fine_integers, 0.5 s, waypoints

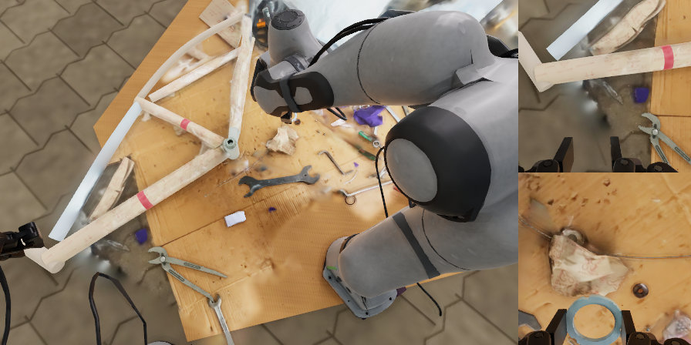R 460 -343 148, -5 -9 -100, 79 -62 1, 47. L 327 327 362, 17 0 -98, 0 -100 0, 33. Camera 57 -29 951, 32 -17 -93, -46 -89 0
45995,-34306,14816,27739,13463,-1274,4654,32690,32689,36205,31259,66,2730,3335

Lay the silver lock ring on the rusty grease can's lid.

60150,-49454,15375,28536,12081,-1438,713,32701,32697,36210,31258,65,2741,3348
